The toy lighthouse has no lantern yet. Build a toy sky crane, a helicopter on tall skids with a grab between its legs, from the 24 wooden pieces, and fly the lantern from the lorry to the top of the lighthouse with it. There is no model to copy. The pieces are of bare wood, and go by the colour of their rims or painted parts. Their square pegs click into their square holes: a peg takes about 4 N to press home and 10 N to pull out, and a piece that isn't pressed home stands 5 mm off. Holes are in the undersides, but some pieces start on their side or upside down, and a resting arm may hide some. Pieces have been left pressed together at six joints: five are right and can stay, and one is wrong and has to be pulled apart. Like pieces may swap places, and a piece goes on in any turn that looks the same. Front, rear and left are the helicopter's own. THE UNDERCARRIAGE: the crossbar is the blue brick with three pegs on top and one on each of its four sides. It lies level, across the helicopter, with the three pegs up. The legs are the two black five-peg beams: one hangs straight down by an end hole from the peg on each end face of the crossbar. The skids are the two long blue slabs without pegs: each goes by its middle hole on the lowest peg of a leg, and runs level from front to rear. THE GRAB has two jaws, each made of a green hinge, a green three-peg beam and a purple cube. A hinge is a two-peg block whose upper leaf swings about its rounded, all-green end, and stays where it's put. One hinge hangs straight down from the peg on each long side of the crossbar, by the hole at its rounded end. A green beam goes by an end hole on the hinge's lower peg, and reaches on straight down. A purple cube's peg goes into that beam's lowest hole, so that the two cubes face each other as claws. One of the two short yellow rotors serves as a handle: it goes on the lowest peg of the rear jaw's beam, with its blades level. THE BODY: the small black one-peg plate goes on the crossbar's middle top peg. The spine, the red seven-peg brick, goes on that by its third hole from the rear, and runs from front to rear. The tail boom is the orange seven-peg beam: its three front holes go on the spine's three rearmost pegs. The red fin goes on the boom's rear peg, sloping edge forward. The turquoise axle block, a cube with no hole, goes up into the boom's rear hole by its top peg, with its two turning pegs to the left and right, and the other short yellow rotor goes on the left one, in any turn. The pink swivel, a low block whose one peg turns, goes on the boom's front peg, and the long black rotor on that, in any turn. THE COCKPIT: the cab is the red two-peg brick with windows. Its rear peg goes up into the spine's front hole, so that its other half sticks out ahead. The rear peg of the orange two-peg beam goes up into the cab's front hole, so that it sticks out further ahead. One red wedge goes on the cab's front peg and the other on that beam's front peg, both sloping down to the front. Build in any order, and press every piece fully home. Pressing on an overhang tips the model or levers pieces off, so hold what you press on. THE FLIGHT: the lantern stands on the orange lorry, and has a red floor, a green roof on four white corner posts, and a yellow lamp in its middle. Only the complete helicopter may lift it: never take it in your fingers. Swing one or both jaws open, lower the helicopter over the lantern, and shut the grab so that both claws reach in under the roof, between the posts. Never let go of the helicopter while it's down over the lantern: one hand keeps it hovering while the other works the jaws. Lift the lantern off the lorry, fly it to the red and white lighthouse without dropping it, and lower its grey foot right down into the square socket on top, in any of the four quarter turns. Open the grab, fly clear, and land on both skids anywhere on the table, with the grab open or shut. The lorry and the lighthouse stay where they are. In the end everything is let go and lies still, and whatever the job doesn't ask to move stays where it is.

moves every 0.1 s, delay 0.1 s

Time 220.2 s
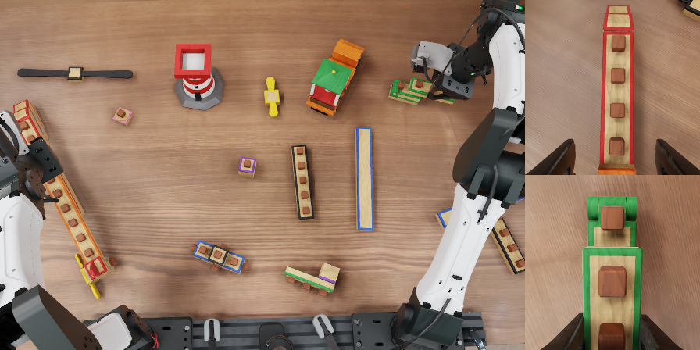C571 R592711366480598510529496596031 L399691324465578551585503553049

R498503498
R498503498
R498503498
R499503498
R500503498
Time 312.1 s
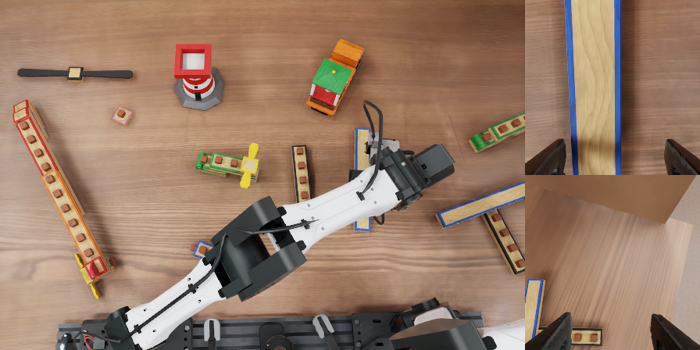C571 R642658276559578520535499406048 L560716315503597526600500490061

L489511501498499503500
L490510501498499503500
L494506501499500502460
L498501500499500500460
L499501499499500500461
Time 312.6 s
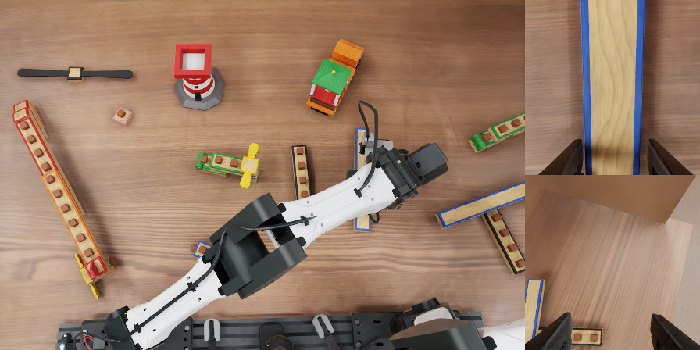C571 R642658276559578520535499406048 L557718316500597524600502491035

L499500499500500500470
L499500499500500500470
L499500499499500500470
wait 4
R497504514497491501500 L500490500
R494508529494482503500 L500480500500501500490
R489513544490471504500 L497471502499507500490
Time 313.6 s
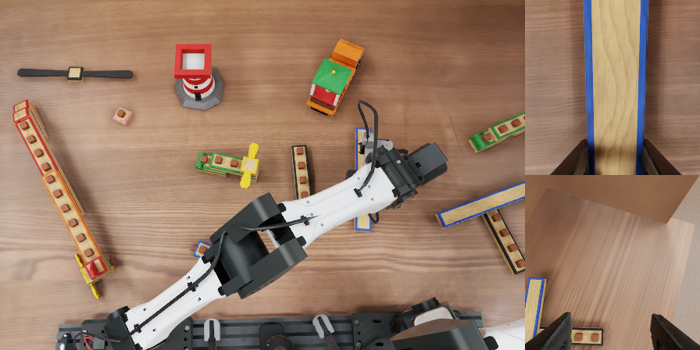C571 R642659278557579521538498407048 L557718315499597524600503491031

R486512551488465504500 L496464504499512499490
R481508555488461502500 L488460504499522498490
R479504557488458501500 L482457503498531497490
R473504556489457500500 L476457499498539497490
R470505555490456500500 L476458498499543496490
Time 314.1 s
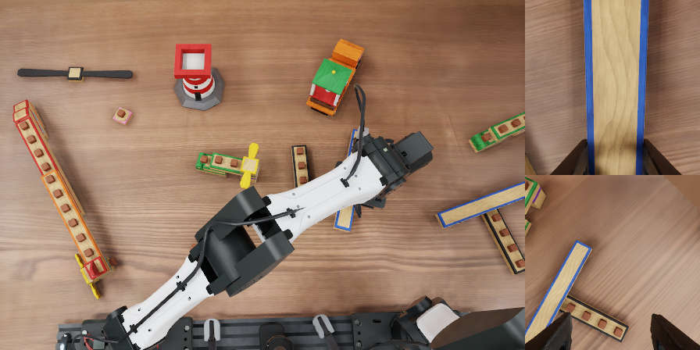C571 R633670299536589529576490435048 L548714314498599516595507470031

R465507552490456499500 L474462494500546495490
R463507552491455499500 L474465491500548494490
R459508549492455500500 L473468488502549493490
R456508547493455500500 L474471487503549492490
R452509543493455500500 L474473484504549491490
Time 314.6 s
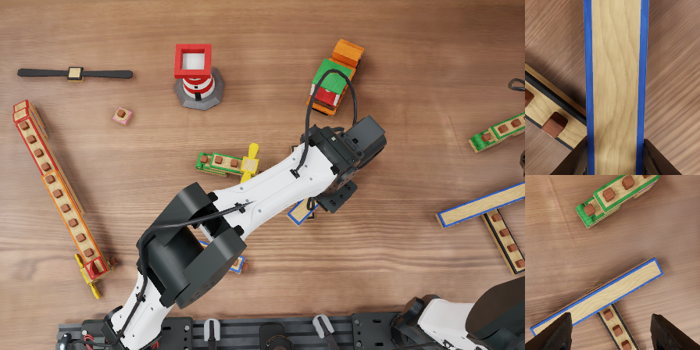C571 R616678318514595529599489489048 L532708310507599509566502425031

R449509541494455500500 L475476483505548490490
R446511537495455501500 L479483483506544489490
R444512534495455501500 L484488485507539489490
R440512529495454502500 L493497490506528491490
R438512526496454503500 L500502494505519493490
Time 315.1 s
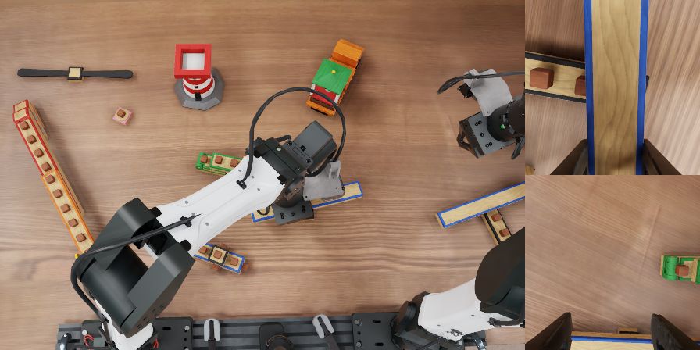C571 R594687331496598519588494546048 L518708302518598504521500402031

R436513521496454504500 L505497498504511494490
R435514518496454504500 L506490500503506495490
R433515513496454505500 L506487501502503495490
R432516509496455505500 L506487502502501496490
R432516503496456506500 L506487502502501496490
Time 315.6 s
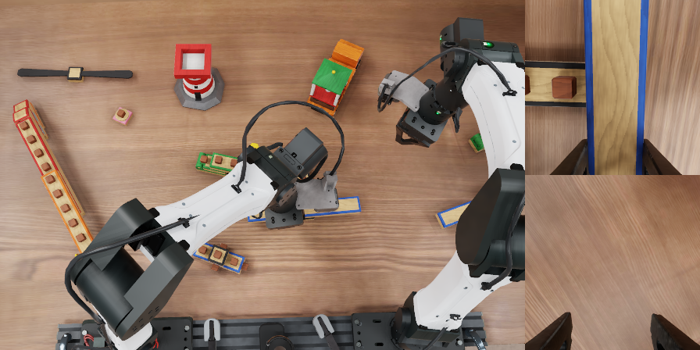C571 R567696336485599502547506588048 L517711301521598503509501400031

R433516499496457507500 L506487502502501496490
R440514495497461507500 L506487502502501496490
R447512494497464507500 L505488502502500496490
R467504497499476506500 L504491502502500497490
R483498501501486505500 L503495502
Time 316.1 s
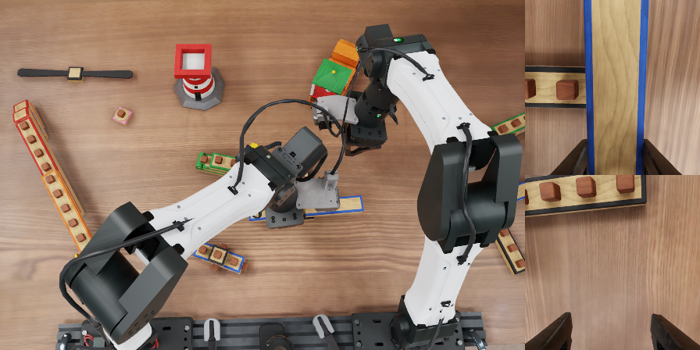C571 R543705332483597484498516599048 L518709301523597503508502400031

R493494503502493504500 L502498502
R496493504501496503500 L502499502
R496493504501497502500 L502499501
R496494505501498502500 L501500501
R497496503
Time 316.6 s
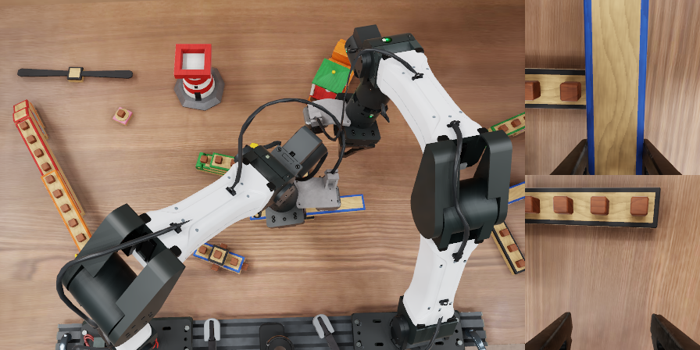C571 R541705332482597483490515598048 L518708301524597504508502400031

R498499501
hold
hold
hold
hold
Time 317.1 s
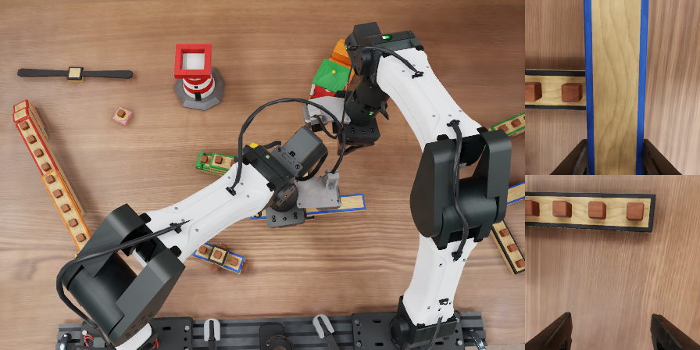C571 R540704333481597483489515598048 L518708301525597504508503400031

hold
L501504500500501501490
L503507499500503501490
L503509499500503501490
L501511498499503502490
L500512497499502502490
L499512496498502503490
L498513496498502503490
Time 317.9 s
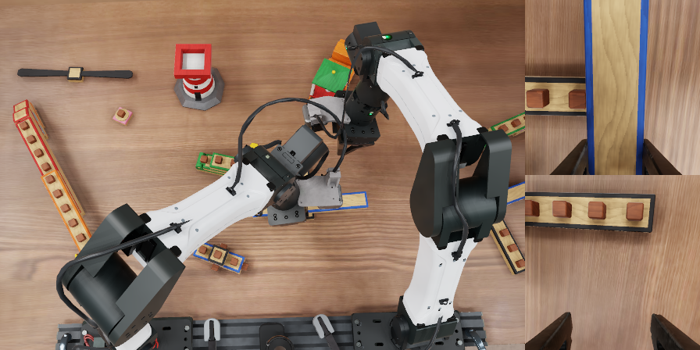C571 R540704333481597483489515598048 L519708302526596506507505400031

L497513495498502503490
L497515495497502503490
L497516494497502504490
L497515494497501504490
L497512495498501503490
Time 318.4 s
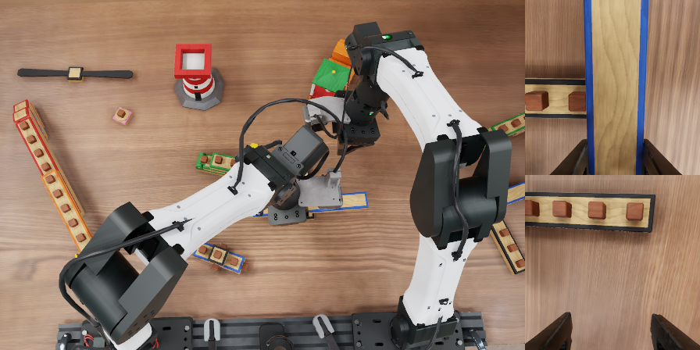C571 R540704333481597483489515598048 L519709302526596506506504400031

L496511496498501502490
L496511496498501503490
L496511495498501503490
L496510495498501503490
L497507497
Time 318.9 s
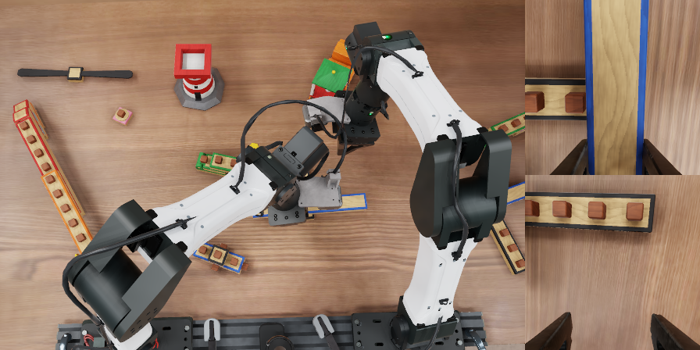C571 R540704333481597483489515598048 L519710302525597505506503400031

L498503498
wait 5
L499500499
hold
hold
hold
hold
L500498500
L500496500
L500495500
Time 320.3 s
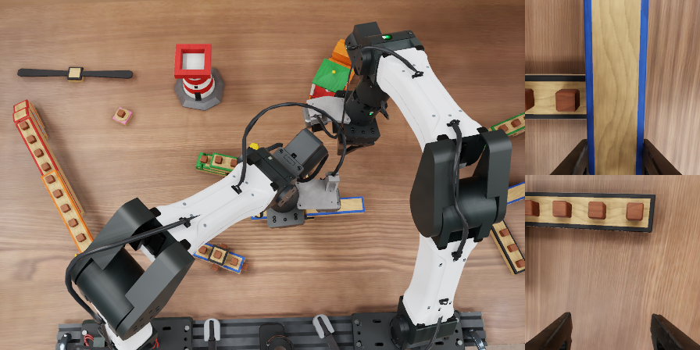C571 R540704333481597483489515598048 L518712301524597504505503400031

L500495501
L501494502
L501494502
L501494502
L501494502
L501494502
L502494502
L502494503
L502494503
L502495503
L502495503
L502495502
L502496502
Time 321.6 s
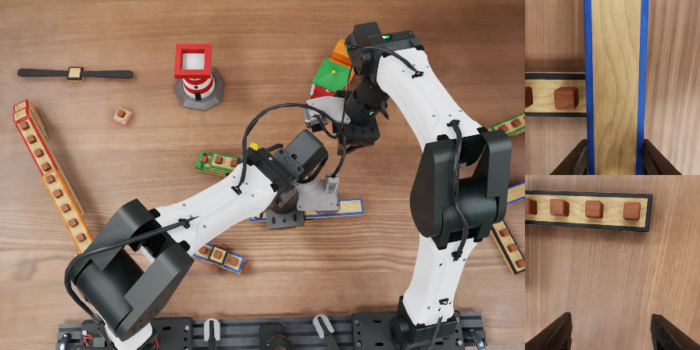C571 R540704333481597483489515598048 L518711301523597503505502400031

L502498502
L502498502
L502498501
L502498501
L502499501
L501499501
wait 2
L500501501
L499502502500499500490
L499504502
L499505501
L499505500
L499505500
L498505500
L498505500
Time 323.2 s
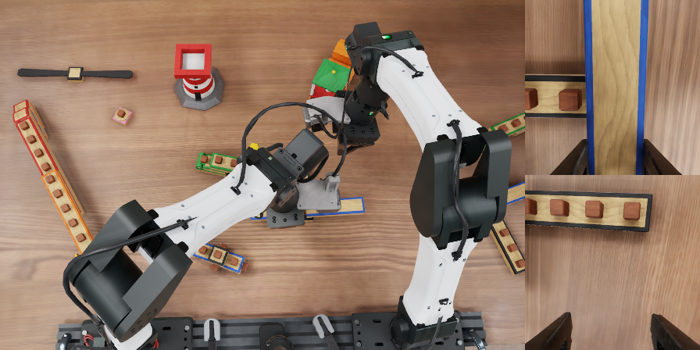C571 R540704333481597483489515598048 L518711301523597504505503400031

L498505500
L498505499
L497505498
L497505498
L497505498
L497505498
L497505498
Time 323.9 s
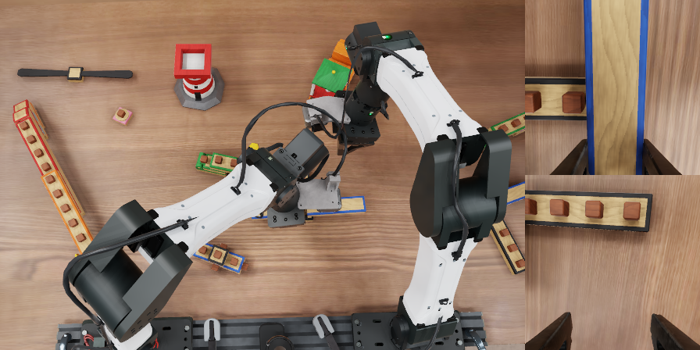C571 R540704333481597483489515598048 L519711301524597505505503400031

L497504498
L498503499
L499502500
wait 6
L500501499
hold
hold
hold
L500501499
L499503499
L499503499
L499503499
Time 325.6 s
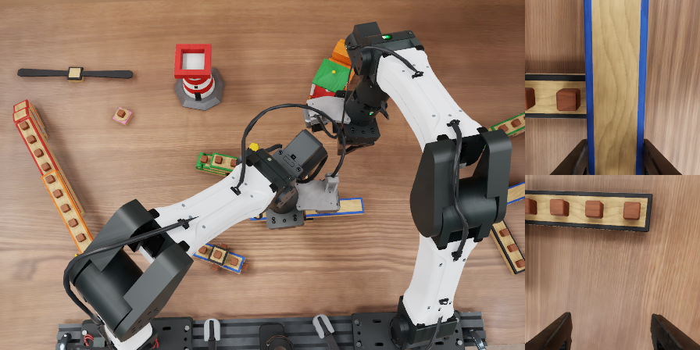C571 R540704333481597483489515598048 L518712301524597504505503400031

L499502499
L499503499
L499502499
L499503499
L499502499
L499502499
L499499499
L500496500
L500496499
L500495499
L500495499
L500495499
L500495499
L500495499
L501495500
L501495501
L502495502
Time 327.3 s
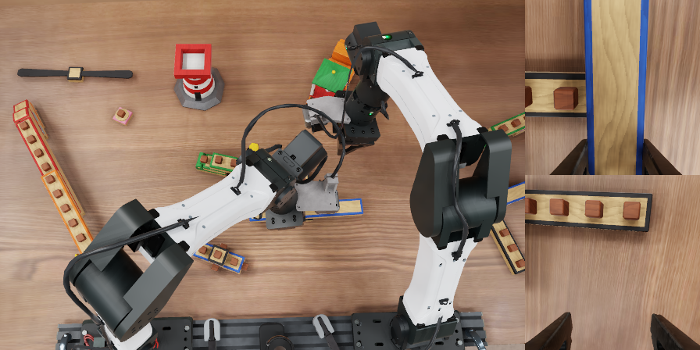C571 R540704333481597483489515598048 L518712301523597503505502400031

L502495502
L503495502
L503495502
L503495502
L502495502
L502496502
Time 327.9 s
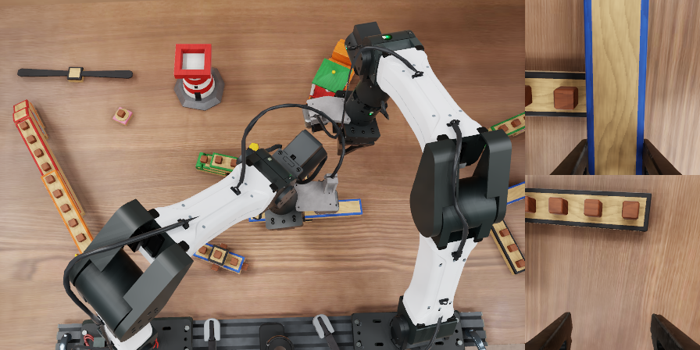C571 R540704333481597483489515598048 L517712300522597503506502400031

L502496502
L502497501
L501497501
hold
hold
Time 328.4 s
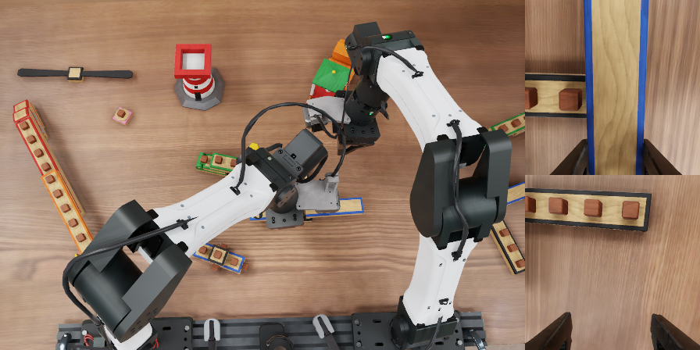C571 R540704333481597483489515598048 L518711301523597504506502400031

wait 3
L499500499
L498500498501502500490
L498501498
L498504498
L497508498
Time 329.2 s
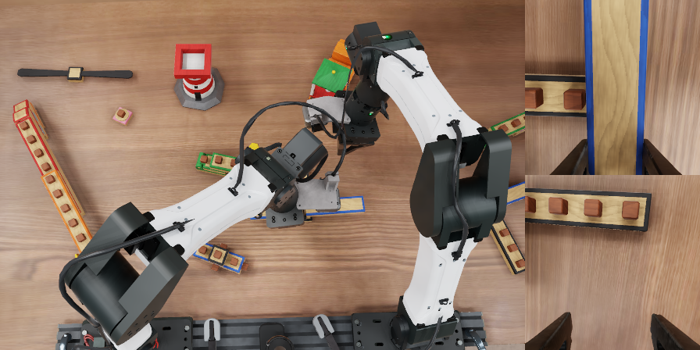C571 R540704333481597483489515598048 L518710301524597505506504400031

L496511498
L496511498
L496511497
L495511496
L495511496
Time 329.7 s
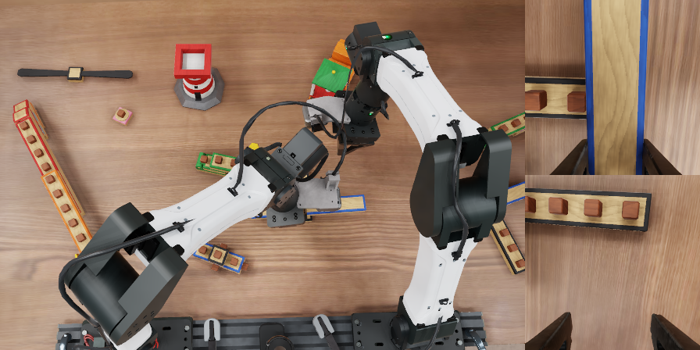C571 R540704333481597483489515598048 L519709302525597506506504400031

L495511496
L495511496
L495511496
L496509497
L498506498
L498505499
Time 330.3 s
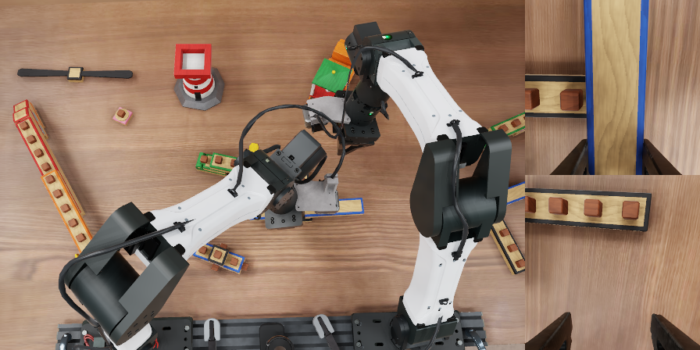C571 R540704333481597483489515598048 L518711301524597505504504400031

L498505499
L499504499
L499503500
L499503500
L500501500
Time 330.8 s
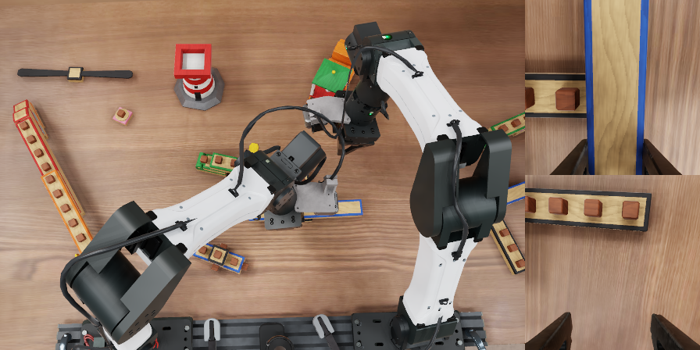C571 R540704333481597483489515598048 L517712300524597504504504400031

hold
hold
L495511498499499503490
L490522496498500505490
L480531492496499510490
L471537488495499515490
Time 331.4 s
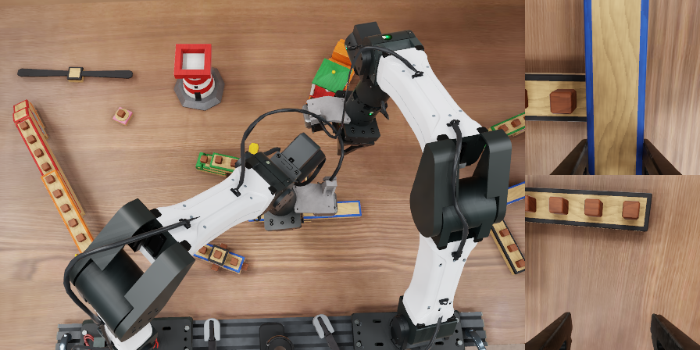C571 R540704333481597483489515598048 L517714300523597504504504400031

L473533488495499514490
L473532488495499514490
L473532488495499514490
L473532488495499514490
L485520493497499508490
L496507497499500502490
L500501499499500500490
L503495500500500498490
L503495500
L503496500
L502496500
L502496500
L503496500
L502496500
L502496500
L502496500
L502496500500500499520
L502496500500500499520
L503496500500500499516
L503496501
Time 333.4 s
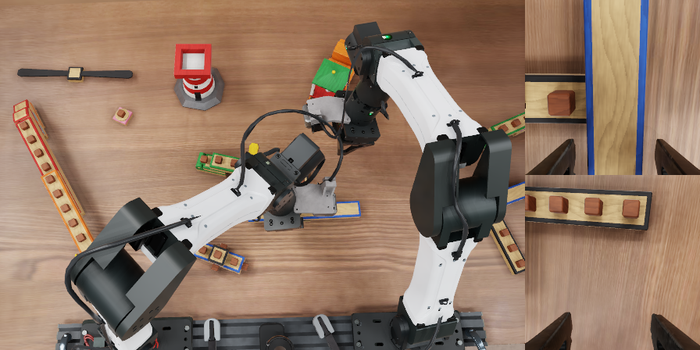C571 R540704333481597483489515598048 L517714300523597504504503400049

L503496501
L502496501
R511498501499510498513 L499488500
R521497502498520497513 L495480500
R532495502496530495506 L493467501501500499500
R538493501496537493500 L493454505503501498500
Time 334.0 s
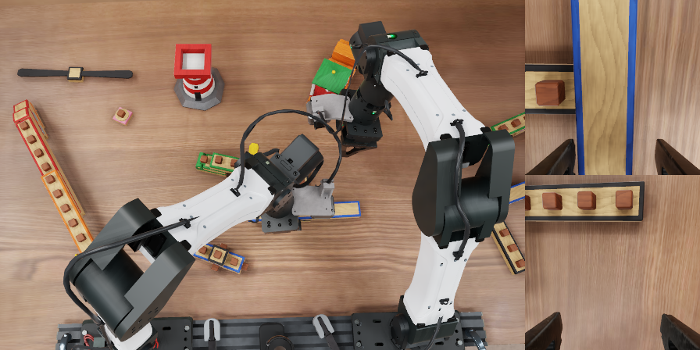C571 R543704334481597484499516599061 L515713299520598501504501400049

R540491497495542493500 L482454503505504499512
R540488495495544492500 L471460499507507501512
R540486494496546493500 L452475489507513505506
R540486493496546493500 L437488481506518510500
R539487491496547493500 L426502472504521515500
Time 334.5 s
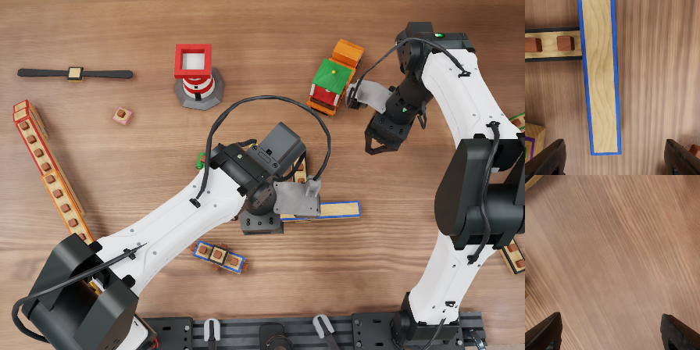C571 R559703334481597486551522583061 L504698296519598504497504400061

R539487490496547493500 L427506470504523515500
R538488488496547493500 L434508470503523514500
R538488488496547493500 L441508472502522513500
R537489486496547493500 L462507483501516510500
R536489485496547494500 L478505492501511507500
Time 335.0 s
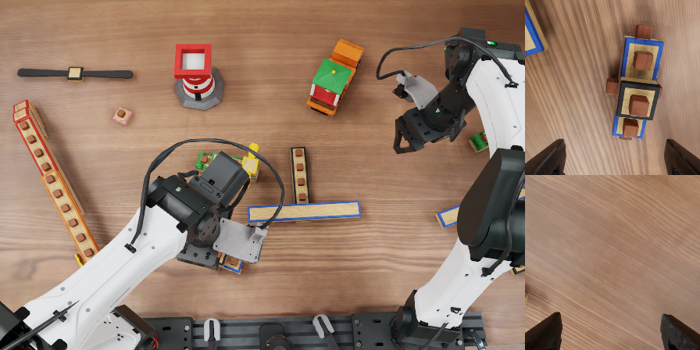C571 R574700332482598489590521538061 L479699283504600503472504404061

R536489484497547494500 L489504498501506504500
R535489483497547494500 L490504497500503503500
R534490481497547494500 L491504497500501503500
R533491480496547494500 L492504497
R532493479496547494500 L494503498
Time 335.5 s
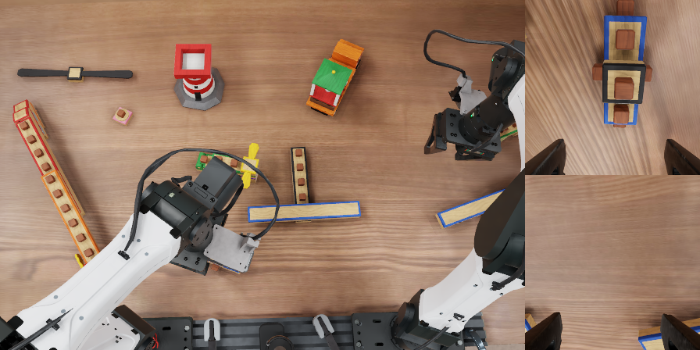C571 R588698327483598492597516479061 L476700282501600503466503406061

R532495478496547494500 L496501499
R531497477497547494500 L498500499
R530499476497548494500
R528500474497548495500
R527501473497548495500
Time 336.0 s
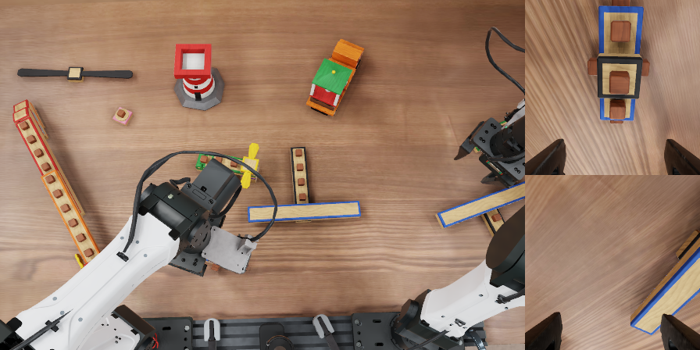C571 R601699321484599496568508427061 L475700281499600504465503406061

R526501472497547495500
R525501471496547495500
R524502470496547495500
R523502470497548495500
R521502469497548495500
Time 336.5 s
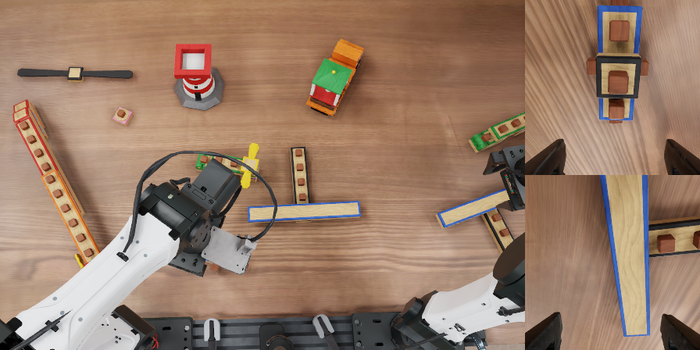C571 R613701311486599499515501401061 L474700281499600504465503406061

R520502468497548495500
R519502467497548495500
R517503466496548495500
R515503466496547495500
R514504466497547495500
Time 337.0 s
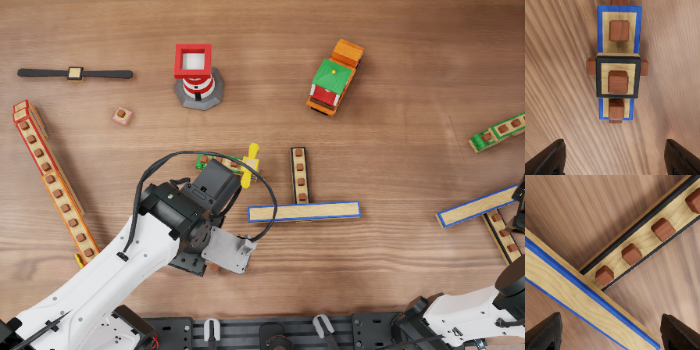C571 R622704299489599502456497410061 L474700281499600504465503406061

R513504466497547494500
R512503466497546495500
R509503469497542495500
R508503471497538495500
R504501480498526496500
